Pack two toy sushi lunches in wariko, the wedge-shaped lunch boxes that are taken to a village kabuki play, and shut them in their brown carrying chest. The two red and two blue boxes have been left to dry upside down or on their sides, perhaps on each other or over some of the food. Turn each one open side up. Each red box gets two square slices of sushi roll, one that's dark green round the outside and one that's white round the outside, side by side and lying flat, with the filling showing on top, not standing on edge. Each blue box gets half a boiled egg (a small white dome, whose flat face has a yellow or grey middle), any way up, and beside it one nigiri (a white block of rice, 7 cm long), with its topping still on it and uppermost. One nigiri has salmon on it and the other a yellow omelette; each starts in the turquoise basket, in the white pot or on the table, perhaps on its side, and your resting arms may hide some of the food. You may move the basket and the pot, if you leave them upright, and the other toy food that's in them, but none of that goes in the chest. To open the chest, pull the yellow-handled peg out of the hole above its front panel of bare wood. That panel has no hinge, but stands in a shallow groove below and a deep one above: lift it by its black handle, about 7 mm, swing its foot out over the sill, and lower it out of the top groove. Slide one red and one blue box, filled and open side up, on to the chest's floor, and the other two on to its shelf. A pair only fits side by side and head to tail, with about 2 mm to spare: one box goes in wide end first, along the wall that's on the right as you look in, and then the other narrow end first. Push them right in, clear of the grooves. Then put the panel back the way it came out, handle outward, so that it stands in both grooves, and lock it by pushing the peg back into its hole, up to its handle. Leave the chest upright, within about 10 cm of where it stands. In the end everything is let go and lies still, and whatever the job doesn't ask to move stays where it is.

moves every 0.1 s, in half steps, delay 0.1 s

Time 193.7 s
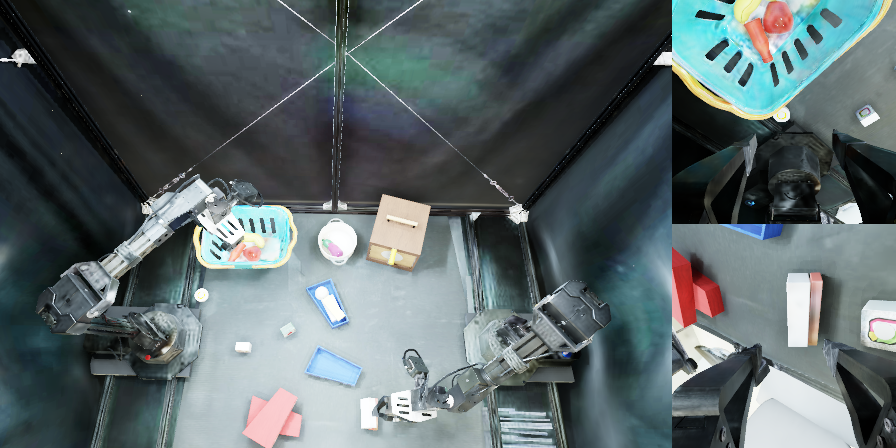C564 R529792262438578496578562493049 L430750360498600496574499432062

R508522499518512500500
R500532498518508500500
R490540497514500498500
R482548504510498497500
R481550508506498497500
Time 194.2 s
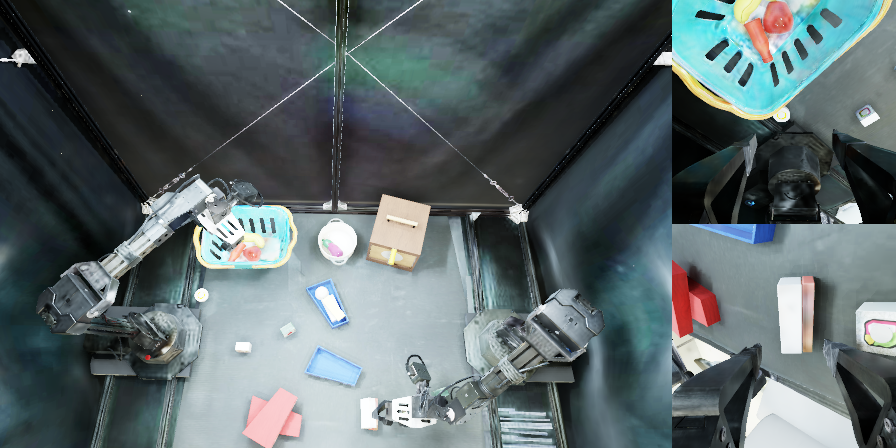C564 R528796262438578505578563492049 L430750360498600496574499432062

R481558512508498497500
R483564512509496495500
R491550511509496495500
R497530508506498495500
R498510504504498498500
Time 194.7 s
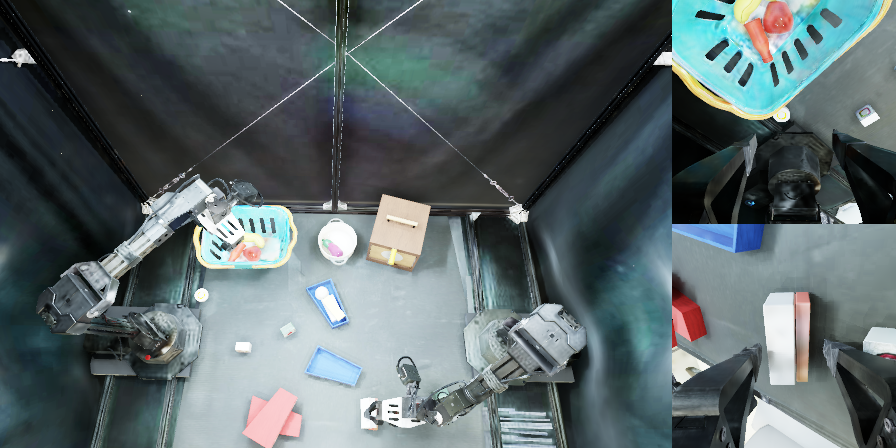C564 R525805262438579506578562493049 L430750360498600496574499432062

R498498504502498500500
R501500506
R501500506
R501504506
R501506506
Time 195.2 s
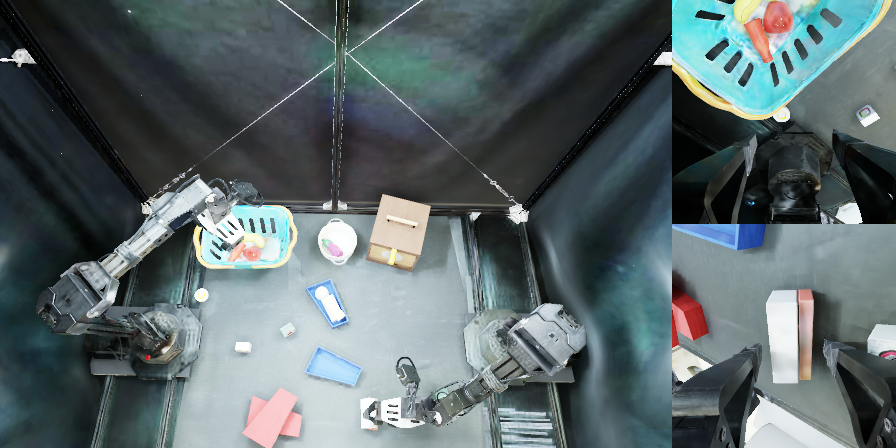C564 R524804262438578505578562492049 L430750360498600496574499432062

R501506506
R501506506
R501506506
R501506506
R503506506
R503506506
R503506506
R504504504
R504506504
R504506504
R504506504
R504506504502500500492
R504506504502500500492
R504506504502500500484
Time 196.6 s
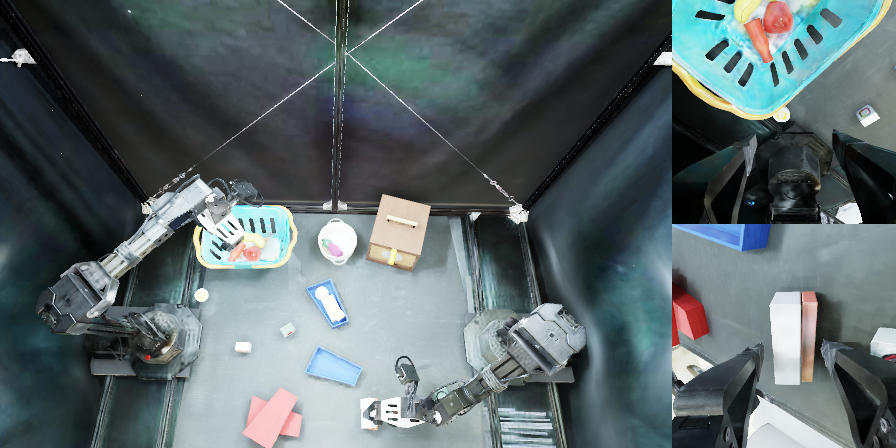C564 R524804262438578506578563494044 L430750360498600496574499432062

R506506503502500498484
R506508503502500498484
R506508503502500498484
R506508503502500498492
R506508503502502498492
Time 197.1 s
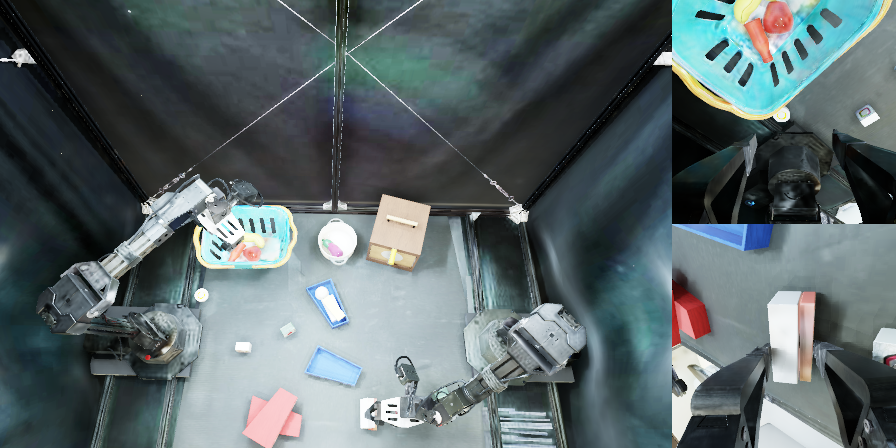C564 R523804262437578506578563494032 L430750360498600496574499432062

R507478505502502498492
R507448505
R485434506486500504490
R460436507471502509490
R447454516461502511490
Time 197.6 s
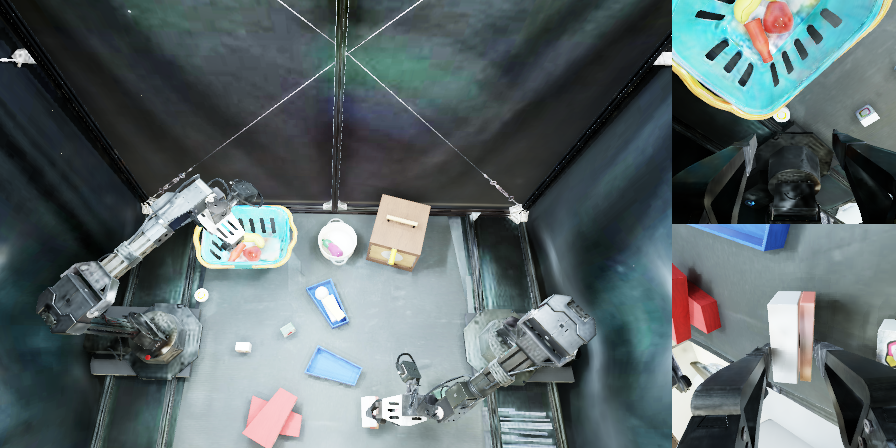C564 R523797263437578503578563493032 L430750360498600496574499432062

R444468520457500511490
R456478521455496507490
R473486525454494501490
R491490525458494499490
R502492518471494495490
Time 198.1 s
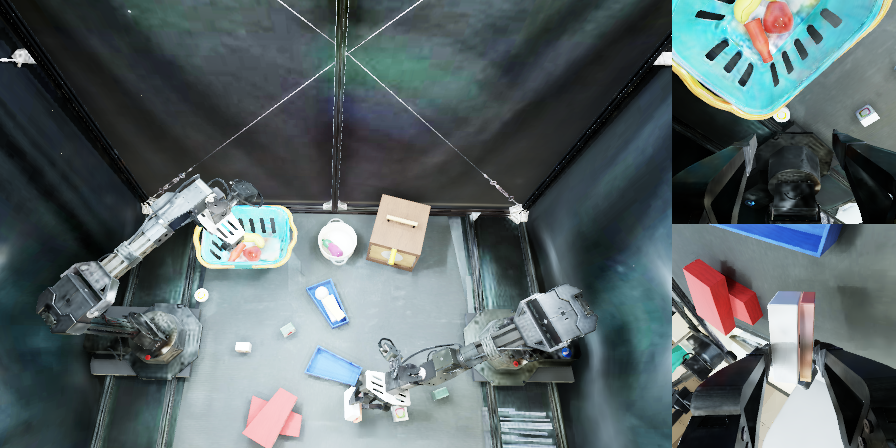C564 R512791268433571478574561473032 L430750360498600496574499432062

R512496517471492491490
R526496519468488486490
R534498530462490482490
R546498535463492476490
R556498528463492474490
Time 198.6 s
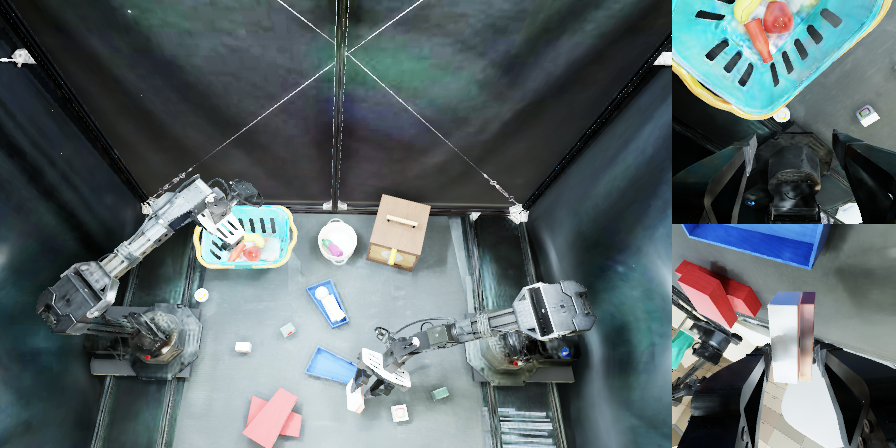C564 R515790274441568457580546462032 L430750360498600496574499432062

R559498521464492470490
R556498518466492468490
R550498512470494463490
R539498510472494463490
R529500505471494461490
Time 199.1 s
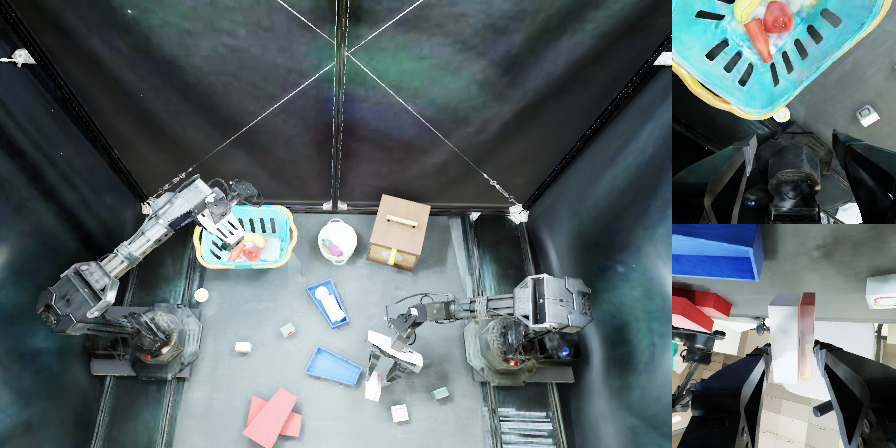C564 R526789279459567438590517459032 L430750360498600496574499432062

R520500502473496461490
R512502501477496458490
R506502501479496458490
R504506504483496456490
R505508507485498453490
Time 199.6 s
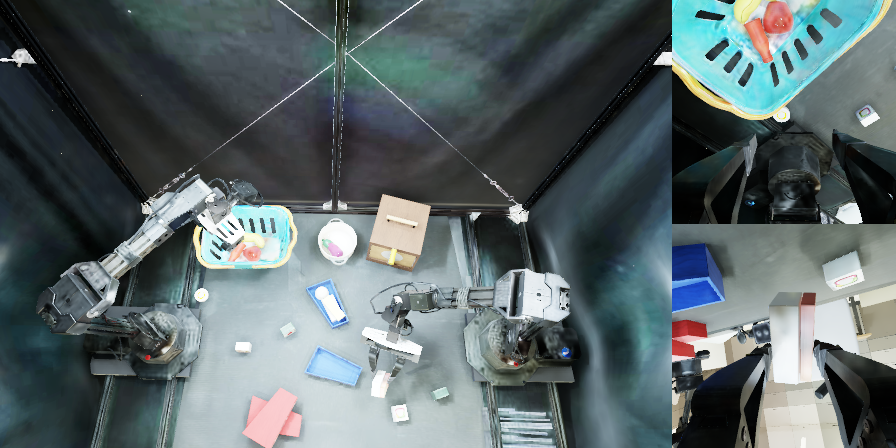C564 R530790280482565426591482462032 L430750360498600496574499432062

R507506511489498453490
R508508515491498455490
R508508519495498454490
R510508521497500452490
R513508523499500452490
